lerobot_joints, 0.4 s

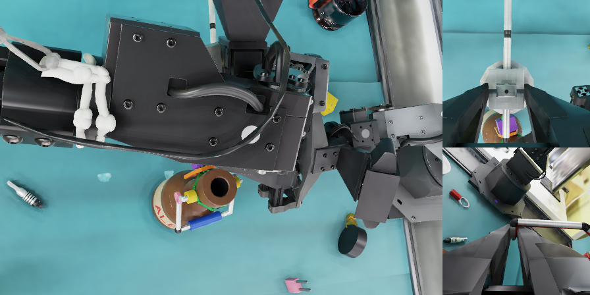R joints -3 -4 45 -14 -35 -33, -20 4 223, -11 99 -10, 72 15 67, 3. L joints -6 9 -14 32 84 -100, 53 17 276, 50 -22 -84, -3 -97 24, 28. Camera -114 199 696, 19 -38 -90, -9 -92 37
{"right_j1.pos": -3.2, "right_j2.pos": -3.7, "right_j3.pos": 44.7, "right_j4.pos": -13.6, "right_j5.pos": -35.5, "right_j6.pos": -32.6, "right_grip.pos": 4, "left_j1.pos": -6.3, "left_j2.pos": 8.7, "left_j3.pos": -14.4, "left_j4.pos": 31.9, "left_j5.pos": 83.9, "left_j6.pos": -100.0, "left_grip.pos": 41}

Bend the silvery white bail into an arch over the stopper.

{"right_j1.pos": -7.8, "right_j2.pos": -4.7, "right_j3.pos": 43.8, "right_j4.pos": -26.8, "right_j5.pos": -31.1, "right_j6.pos": -47.4, "right_grip.pos": 0, "left_j1.pos": -6.3, "left_j2.pos": 8.7, "left_j3.pos": -14.4, "left_j4.pos": 31.8, "left_j5.pos": 83.8, "left_j6.pos": -100.1, "left_grip.pos": 0}
